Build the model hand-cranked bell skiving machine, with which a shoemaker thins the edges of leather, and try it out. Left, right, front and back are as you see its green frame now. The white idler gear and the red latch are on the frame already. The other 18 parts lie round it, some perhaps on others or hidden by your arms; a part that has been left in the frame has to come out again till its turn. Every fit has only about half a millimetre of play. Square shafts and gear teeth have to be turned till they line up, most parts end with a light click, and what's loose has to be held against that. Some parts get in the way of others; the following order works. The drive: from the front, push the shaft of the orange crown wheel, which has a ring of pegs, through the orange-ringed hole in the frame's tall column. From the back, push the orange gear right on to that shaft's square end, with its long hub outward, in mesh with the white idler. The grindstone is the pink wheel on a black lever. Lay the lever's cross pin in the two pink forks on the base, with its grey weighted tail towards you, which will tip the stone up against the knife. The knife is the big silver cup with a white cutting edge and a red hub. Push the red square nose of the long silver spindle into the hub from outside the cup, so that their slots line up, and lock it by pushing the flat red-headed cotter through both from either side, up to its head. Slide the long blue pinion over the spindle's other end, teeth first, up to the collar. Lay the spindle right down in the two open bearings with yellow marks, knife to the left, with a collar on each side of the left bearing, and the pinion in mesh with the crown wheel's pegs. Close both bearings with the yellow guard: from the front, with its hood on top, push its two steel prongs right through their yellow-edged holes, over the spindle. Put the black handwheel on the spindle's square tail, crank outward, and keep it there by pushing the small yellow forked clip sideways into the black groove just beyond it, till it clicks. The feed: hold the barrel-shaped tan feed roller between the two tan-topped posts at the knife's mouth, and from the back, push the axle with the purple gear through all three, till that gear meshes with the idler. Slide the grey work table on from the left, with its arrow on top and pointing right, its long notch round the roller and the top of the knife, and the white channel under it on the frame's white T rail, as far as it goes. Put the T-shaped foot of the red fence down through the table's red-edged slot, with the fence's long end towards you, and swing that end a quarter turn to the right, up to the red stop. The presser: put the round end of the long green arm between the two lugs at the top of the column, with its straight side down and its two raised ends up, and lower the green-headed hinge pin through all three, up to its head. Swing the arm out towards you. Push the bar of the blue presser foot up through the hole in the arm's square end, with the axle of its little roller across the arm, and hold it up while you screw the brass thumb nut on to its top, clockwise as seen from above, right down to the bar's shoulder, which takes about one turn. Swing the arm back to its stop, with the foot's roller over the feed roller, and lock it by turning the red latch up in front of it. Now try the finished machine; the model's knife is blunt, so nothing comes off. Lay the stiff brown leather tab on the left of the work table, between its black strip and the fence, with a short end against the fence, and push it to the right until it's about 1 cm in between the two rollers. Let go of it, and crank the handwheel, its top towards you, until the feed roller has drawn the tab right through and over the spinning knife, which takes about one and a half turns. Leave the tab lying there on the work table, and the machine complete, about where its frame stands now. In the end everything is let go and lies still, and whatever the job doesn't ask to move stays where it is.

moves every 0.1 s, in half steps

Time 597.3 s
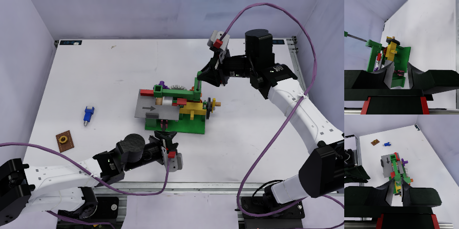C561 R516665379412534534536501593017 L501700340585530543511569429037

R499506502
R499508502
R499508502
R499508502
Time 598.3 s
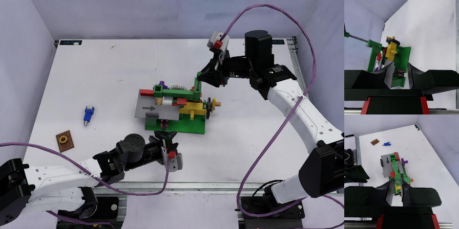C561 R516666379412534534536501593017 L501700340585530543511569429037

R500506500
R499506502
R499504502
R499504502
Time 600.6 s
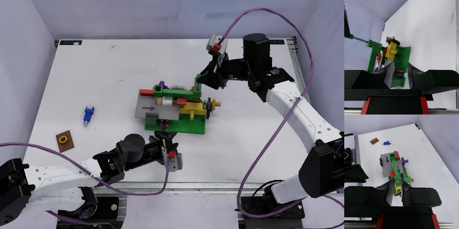C561 R516669379412534534536501593017 L501700340585530543511569429037

R498512499
R498514499
R498516499
R498516499
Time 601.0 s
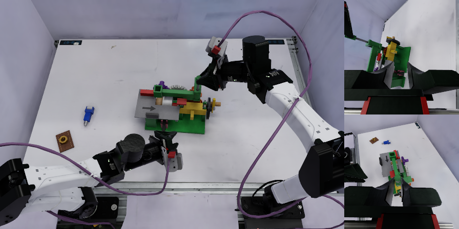C561 R516671379413534534536501593017 L501700340585530543511569429037

R498516499
R498516499
R498516499
R498516499
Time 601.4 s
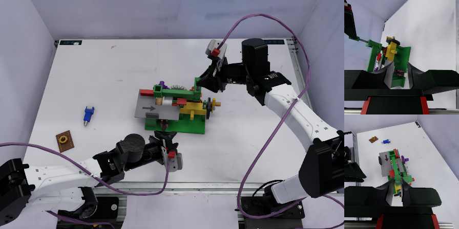C561 R516674379413534534537500593017 L501700340585530543511569429037

R498516499
R497516501
R498518499
R498518499
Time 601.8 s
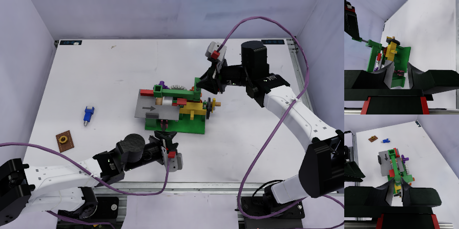C561 R516676379413534534537500593017 L501700340585530543511569429037

R497516501
R497512501
R497512501
R497512501
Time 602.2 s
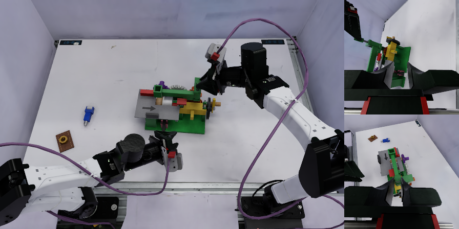C561 R516677379413534534537500593017 L501700340585530543511569429037

R497512501
R497512501
R497516501
R497520501
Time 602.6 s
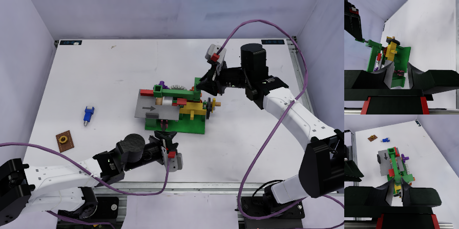C561 R516678379412534534537500593017 L501700340585530543511569429037

R497522501
R497522501
R497522501
R498522499497500498490
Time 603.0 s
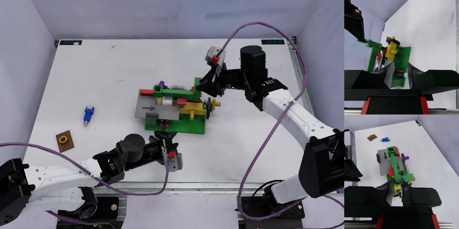C561 R516680378412534535537499593017 L501700340585530543511569429037

R498524499493500496490
R499526497491500495490
R502528497490500494490
R503532495488502493490
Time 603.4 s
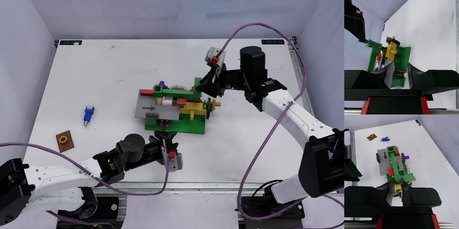C561 R516680379413534535537500593017 L501700340585530543511569429037

R503534495488502493490
R503536495488502493490
R503534495488502493490
R503532495487500495490
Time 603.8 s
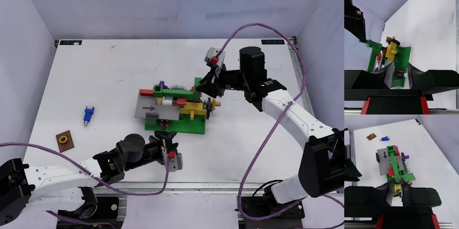C561 R516681379413534535537500593017 L501700340585530543511569429037

R504532493487500495490
R504532493487500495490
R504530493489500496490
R502528492489500496490
R504528493489500496490
R502526492489500496490
R503522495491500495490
R502518497493500496490
R503512499495500497490
R503506499497500501490
R502504501
R500502500
R498502499500500500523
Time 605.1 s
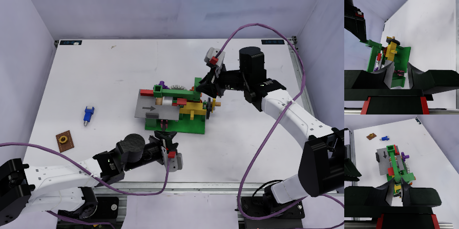C561 R516681379413535535537500593017 L501700340585530543511569429037

R498502499500500500523
R500502500500500500521
R500490504
R499490506
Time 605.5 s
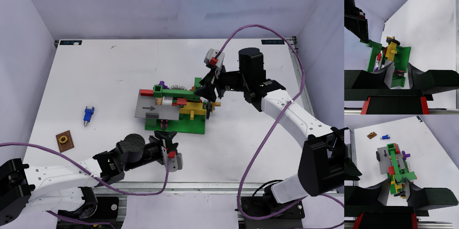C561 R516683378413536534537502593038 L501700340585530543511569429037

R498490503
R500490504
R500490504
R500490504
R503484506
R507480508508502502500
R509476509508500502500
R508472507510500503500
R508472507510500503500
R506472506508500502500
R504472505508500502500
R504472505508498502500
R512464500508498502500
R521458496506498501500
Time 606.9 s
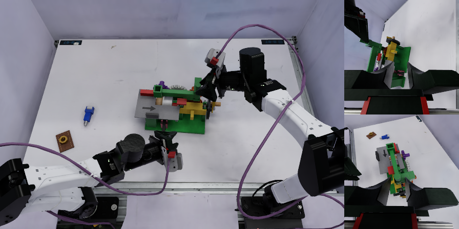C561 R517683379413536535538502593038 L501700340585530543511569429037

R538444489 L502500501
R552430481504498500500
R564418481506494501500 L511492513497502505500
R571416480506492501500 L520484525494502510500
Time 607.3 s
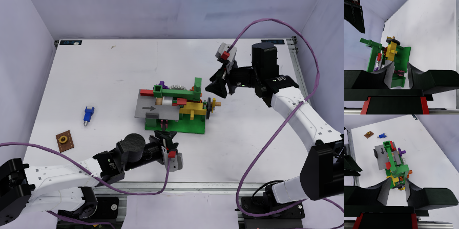C561 R526676379416538538542501591038 L502700341585530543512569429037

R574424482505488503500 L528476536491504516500
R569434475503488504500 L532472545486510522500
R560440467502486505500 L531480547477514528500
R538452464501486507500 L523494536477514528500
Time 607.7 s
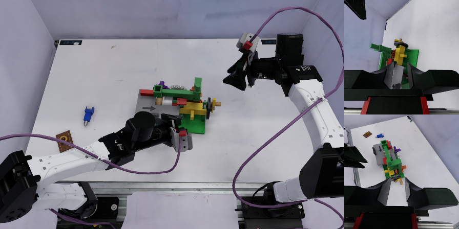C561 R539668380416537540543500590038 L508690352583536543509568427037

R516466468501486507500 L516500532469518531505
R498476471501486507500 L508504530464520532505
R489478478502488505500 L502508522466518527500
R491476483504490505500 L493502524463518525500
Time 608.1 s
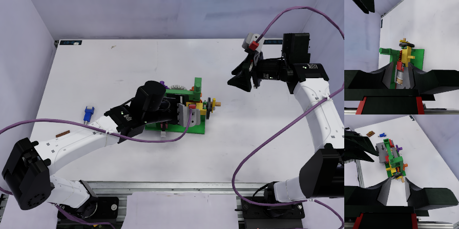C561 R541668377415538537541502591038 L510685362580548537501560420042

R491474488506490506500 L486508517456520526500
R491474491506490506500 L476504530445520524500
R491474491506492506500 L468502537440518521500
R495482493504494505500 L454518520434518516500
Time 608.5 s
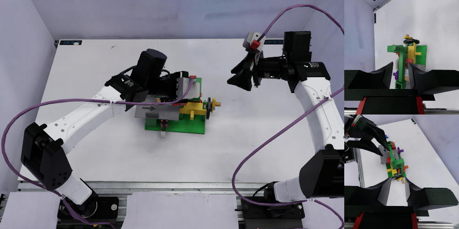C561 R540665376413535535538500593038 L508680374576559526495546411042

R498494495 L452528503431518512500
L463534479443518507500
L468528471446516502500
L474522465451516498500
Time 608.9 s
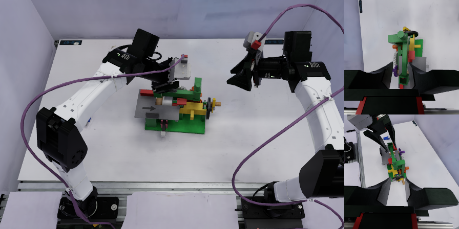C561 R539664376412534534536500593038 L501682380574566511492526404042

L477508476456512493500
L478508483461510492500
L484510475466508495500
L492506470469510494500
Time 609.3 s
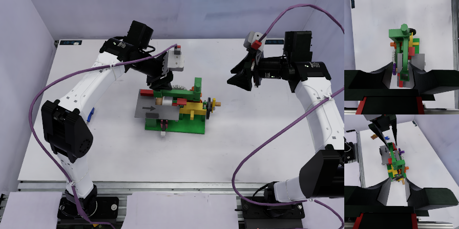C561 R540664376412534534536500593038 L498682382575566503492515401042

L493502471472510493500
L491500475473508492500
L488502480473506492500
L488504480473506492500
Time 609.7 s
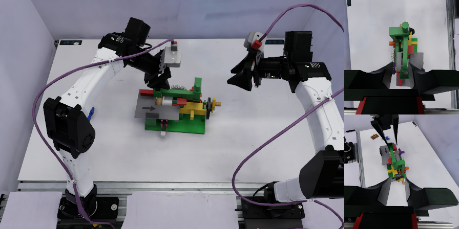C561 R540664376412534534536500593038 L496682383576565499492509401042

L495502476477506492500
L500504472479506493500
L502502467482506492500
L506502469483508493500
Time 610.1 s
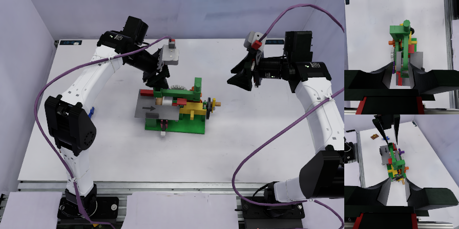C561 R540664376412534534536500593038 L495682384577564498492506401042

L505502471485506494500
L504502472485506494500
L503502474487506495500
L502502480489504496500
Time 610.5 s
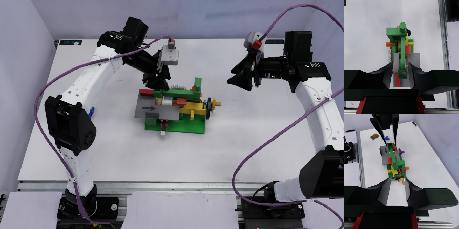C561 R540664376412534534536500593038 L495682381578562493490502401042

L500504488492502498500
L500506496
L499506502
L499504502
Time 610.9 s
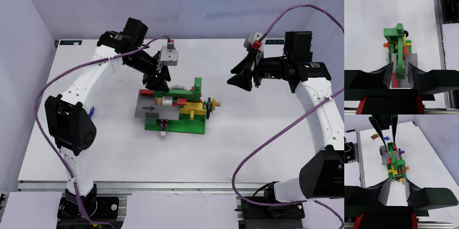C561 R540664376412534534536500593038 L496682380579561491489499401042

L499504502
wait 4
L506502497
L515504490501500503500
L515502490
L513496493
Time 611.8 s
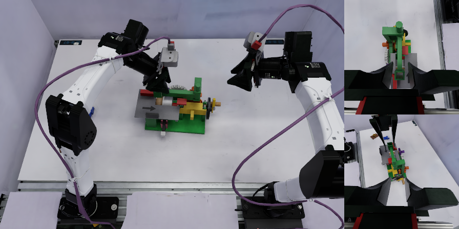C561 R540664376413534534537500593038 L496683379578561490489498401042

L512492495
L509492496
L509492496
L507492495
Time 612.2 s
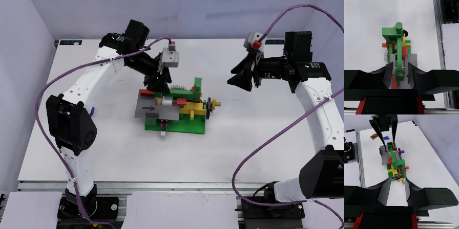C561 R540664376413534534537500593038 L497684379579561490489498401042

L510500499
L508510502
L508522507
L511528509505498498500
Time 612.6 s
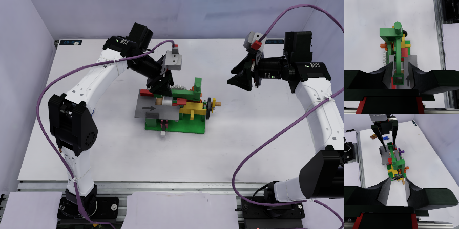C561 R540664376413534534537500593038 L498687378578562489489496401042

L514530512508498498500
L515528513508498498500
L513510514509498496484
L508496514509498496484
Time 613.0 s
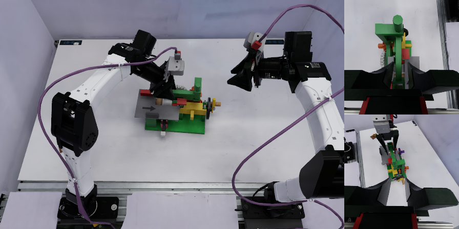C561 R540664376413534534537500593038 L500693379578561489489497401033

L503490511508498498488
L501488507507498499500
L498490503
L499490502
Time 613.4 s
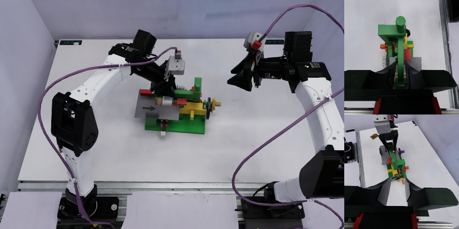C561 R540664376413534534537500593038 L500693380579561491490499401026

L497490496503492499493
L499490490503486499493
L498492483501474498494
L503492483503466499500
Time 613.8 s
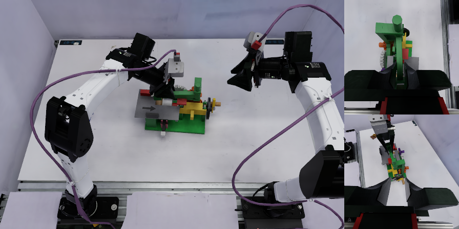C561 R540664376413534534537500593038 L499693377579562496497499400020

L506492485501458498500
L509492491504454497500
L510494499502452497500
L512494500502450497500
